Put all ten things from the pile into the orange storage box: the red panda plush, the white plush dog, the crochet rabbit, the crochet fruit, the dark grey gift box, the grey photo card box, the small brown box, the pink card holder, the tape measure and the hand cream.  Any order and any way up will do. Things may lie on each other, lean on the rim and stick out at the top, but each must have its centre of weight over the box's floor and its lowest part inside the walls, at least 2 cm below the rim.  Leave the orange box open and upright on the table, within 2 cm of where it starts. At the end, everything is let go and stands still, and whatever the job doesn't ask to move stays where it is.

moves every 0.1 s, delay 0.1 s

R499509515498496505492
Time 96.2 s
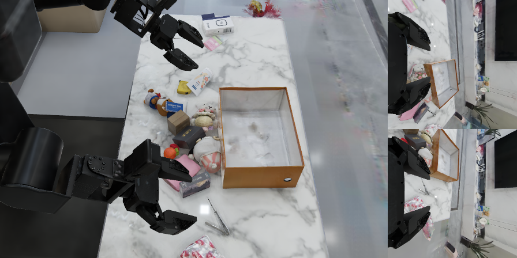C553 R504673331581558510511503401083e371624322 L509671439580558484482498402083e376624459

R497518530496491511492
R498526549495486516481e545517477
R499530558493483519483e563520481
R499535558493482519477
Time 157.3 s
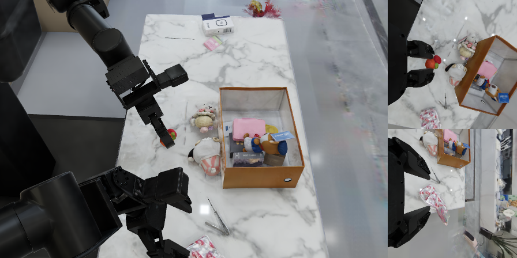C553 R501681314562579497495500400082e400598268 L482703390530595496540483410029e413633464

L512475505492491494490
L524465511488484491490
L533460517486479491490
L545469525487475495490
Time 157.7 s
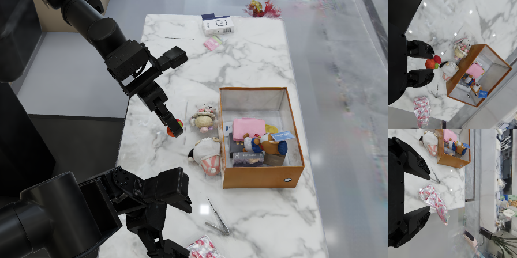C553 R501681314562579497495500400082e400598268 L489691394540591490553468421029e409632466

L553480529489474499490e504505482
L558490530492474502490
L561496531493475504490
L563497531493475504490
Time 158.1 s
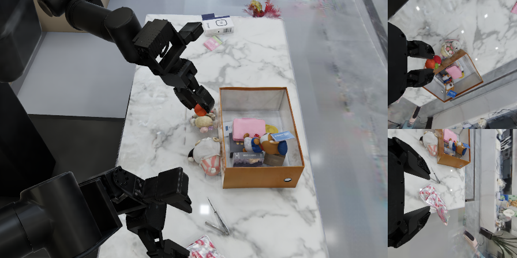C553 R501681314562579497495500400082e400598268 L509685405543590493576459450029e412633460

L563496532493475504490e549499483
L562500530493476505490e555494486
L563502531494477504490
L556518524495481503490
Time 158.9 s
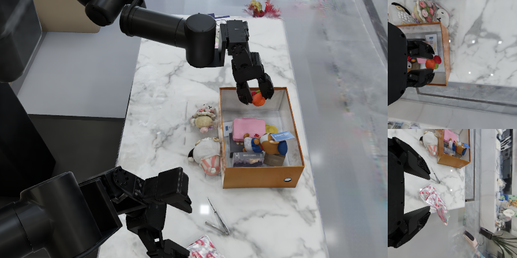C553 R501681314562579497495500400082e400598268 L550702425536593500593464502029e446628445

L508542501
L506529497
L502520497
L502509497499501501519
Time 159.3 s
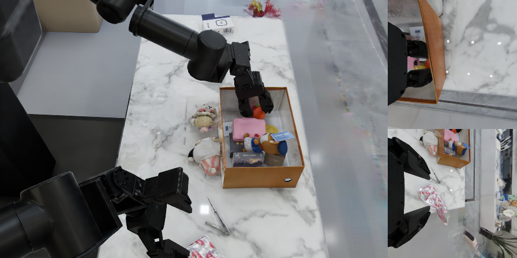C553 R501681314562579497495500400082e400598268 L553718427535594502594465503029e454623442

L501502497499501501519e506496503
L502499498500500500515
L502499500501500499507
L502498499
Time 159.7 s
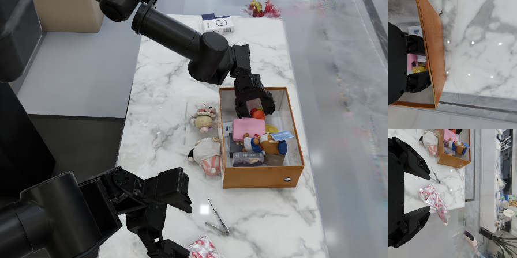C553 R501681314562579497495500400082e400598268 L553720426534594501594466503046e456622442

L501499499
hold
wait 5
L496484499
L491469499
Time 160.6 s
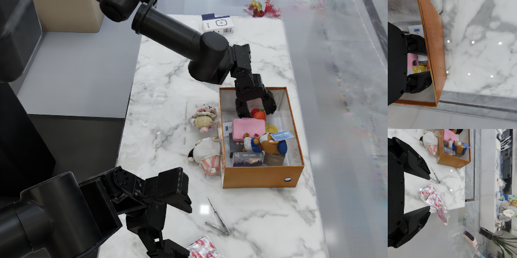C553 R501681314562579497495500400082e400598268 L553719426534594501594466503047e455623443

L488450499
L483440499
L476441496503511498500e478506541
L469448494506520498500e480501549
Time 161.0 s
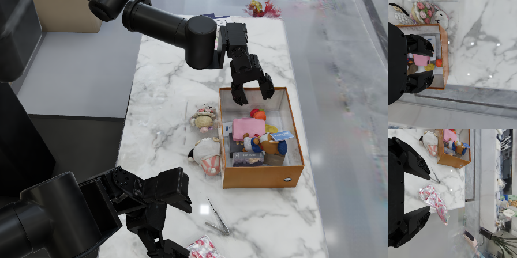C553 R501681314562579497495500400082e400598268 L547698425534594501594466500047e446627452

L465469494510526499507
L468483492511530498507
L468495493511530499509
L469499494511530499506
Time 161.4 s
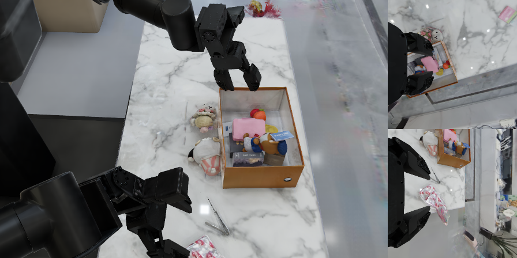C553 R501681314562579497495500400082e400598268 L534686423536593500586466462053e440626469

L470502492511530499508
L471504493511530499506
L472505493511530499507
L474504493511530499505
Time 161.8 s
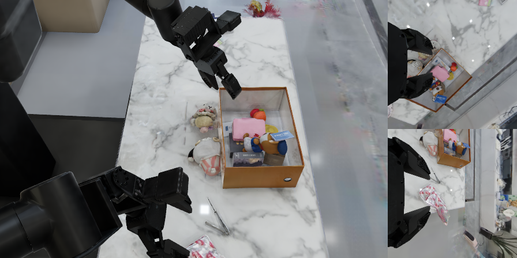C553 R501681314562579497495500400082e400598268 L522688420537593499561475425061e437621481

L475503493511530500507
L475504493511530501505
L477507494511528502507
L479509494510526504505
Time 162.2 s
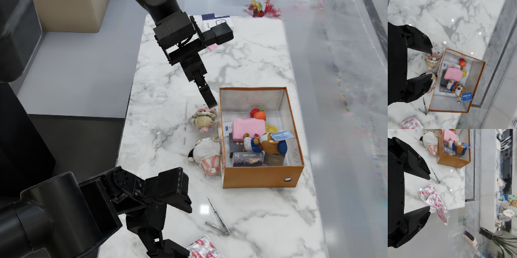C553 R501681314562579497495500400082e400598268 L511690417535594498523489403067e440616487

L488511496507517506500
L496511499505508507500
L501505499503503504500
L502500499
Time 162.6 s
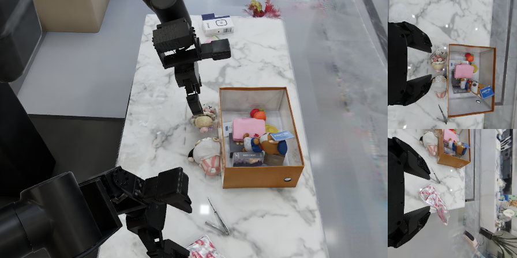C553 R501681314562579497495500400082e400598268 L505695416526596500503499400071e445615486

hold
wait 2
L503514499
L505529499
L504534500
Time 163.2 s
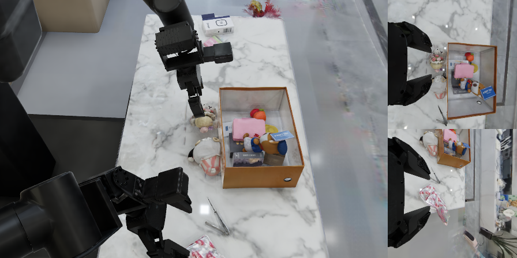C553 R501681314562579497495500400082e400598268 L507698416526596500502500400071e446615484

L503530500
L502525500
L502522500
L502513500500499500460
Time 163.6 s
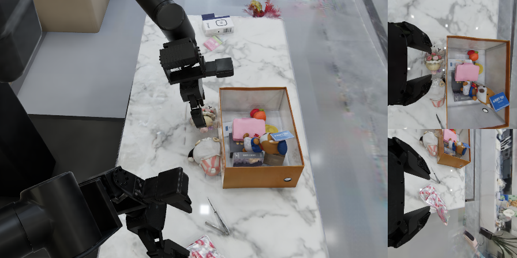C553 R501681314562579497495500400082e400598268 L508710416526597500502500400071e447617480

L500504500500499500460
L500500499500500500462
L500500499500500500478
L500500499500500500488
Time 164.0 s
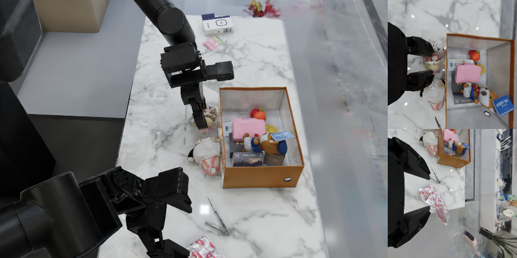C553 R501681314562579497495500400082e400598268 L508712416526597501503500400041e447618479

L500500500500500500489
L500500500500500500489
L496487500
L492474500
L489461499
L487455500499500498490
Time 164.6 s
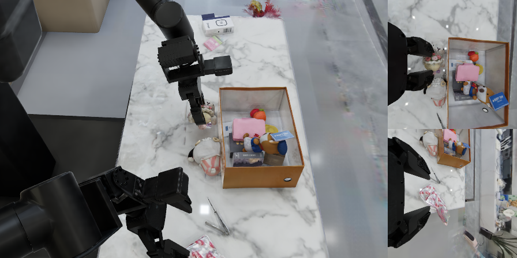C553 R501681314562579497495500400082e400598268 L506705416525597501503501400040e446617482

L490464499e489496514
L492476499e492498508
L495489499
L499495500
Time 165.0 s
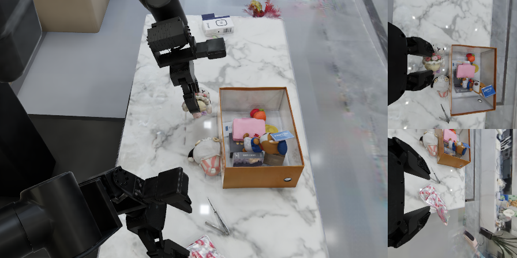C553 R501681314562579497495500400082e400598268 L502693416527596501503500400040e443615487

hold
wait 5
L502486498498500496490
L505471495496500491490
L515458486495499485490
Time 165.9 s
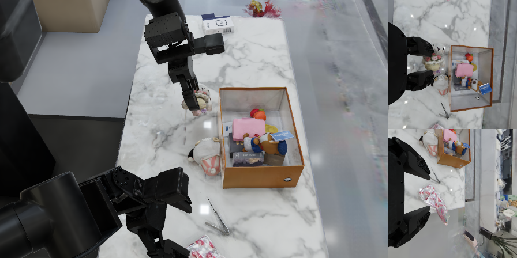C553 R501681314562579497495500400082e400598268 L503688416531595499502498400040e442615488

L521452477494499482490
L531463463493499483490
L538478454494499485490
L543493449495499488490
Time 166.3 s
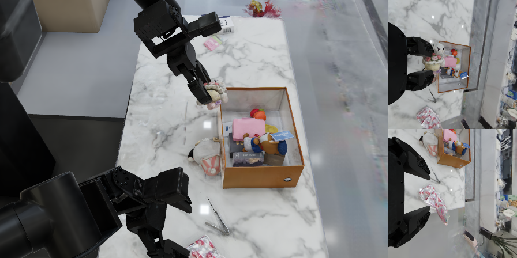C553 R501681314562579497495500400082e400598268 L513673405552585493503490401040e442616486

L544502450495499490490
L537524461497499492490
L530542470498499494490
L515548486e494513472
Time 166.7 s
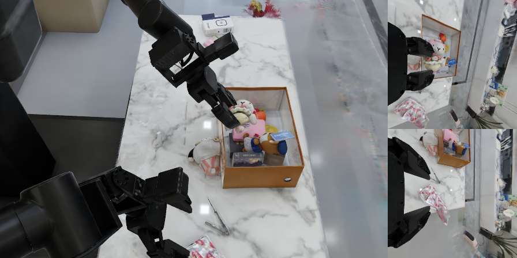C553 R501681314562579497495500400082e400598268 L530678387564576488502483402040e447622471

L506542494e492511480
L501532500
L500524500
L500511499500500500521
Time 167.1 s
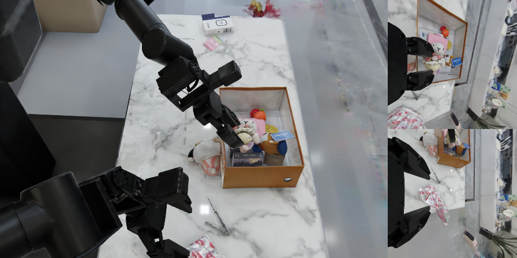C553 R501681314562579497495500400082e400598268 L533693385565575488503483402040e445626463

L499505499500500500521
L500501499500500500516
L500501499500501500507
hold
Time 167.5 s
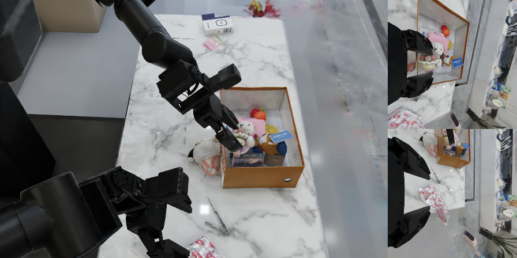C553 R501681314562579497495500400082e400598268 L533694385565575488503483402058e445626462

hold
hold
hold
hold
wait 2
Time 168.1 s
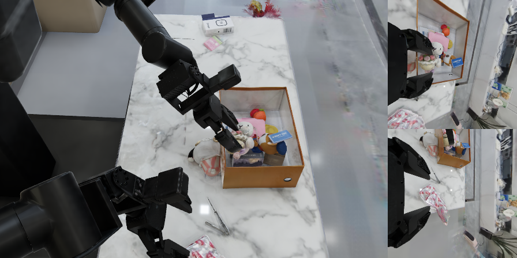C553 R501681314562579497495500400082e400598268 L532695385564575488502482402059e445626462

hold
hold
hold
hold
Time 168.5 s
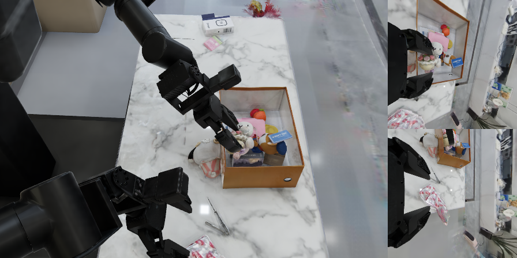C553 R501681314562579497495500400082e400598268 L532695385564575488502482402059e445626463

L491490501
L482481502501501500500
L465478503503506503507
L453480506505511505507
L451498509509518507516
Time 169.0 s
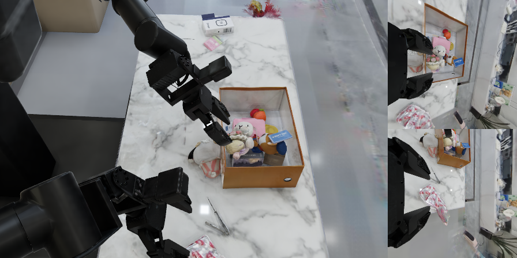C553 R501681314562579497495500400082e400598268 L523688386562577487497486401062e443625468

L452515510511522508513
L463528510510519507516e498495512
L473534507508515506510e497500503
L484531505504508504506
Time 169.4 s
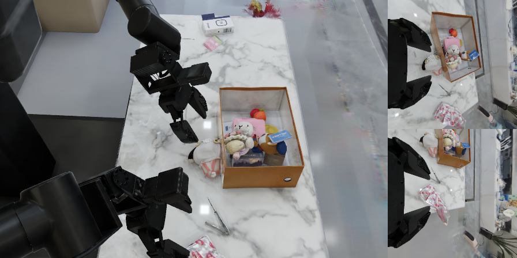C553 R501681314562579497495500400082e400598268 L506695390550585483471498404078e443622476

L493523501501503501500
L498511499
L497504498
L499500498
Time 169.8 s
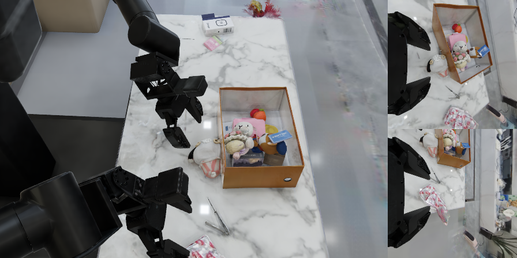C553 R501681314562579497495500400082e400598268 L503702391547587483466500406083e442622476

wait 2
L504512498
L509524497
L508528498
L509526498
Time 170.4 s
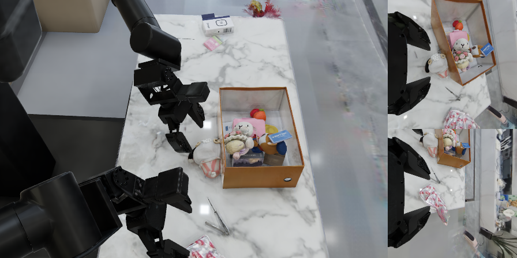C553 R501681314562579497495500400082e400598268 L505709391547587483466500406083e442623473

L508524497
L507523497
L505519497
L505516498
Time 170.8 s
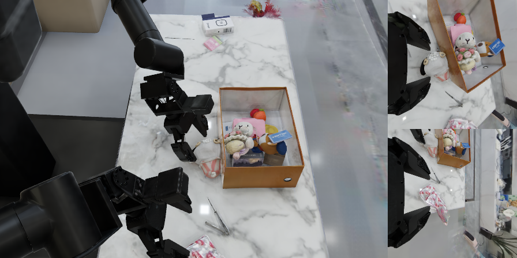C553 R501681314562579497495500400082e400598268 L508719390547587483466500406083e443625468

L503509498500499500473
L502502498500499500473
L501499498500500500476
L501499500500500499485
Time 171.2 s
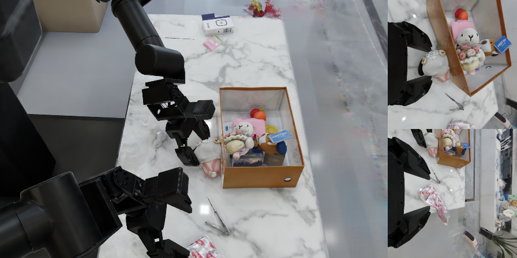C553 R501681314562579497495500400082e400598268 L509722389547587483466500406071e443626466

L501499500500500499485
L501499500500500500485
L498486500
L494473500
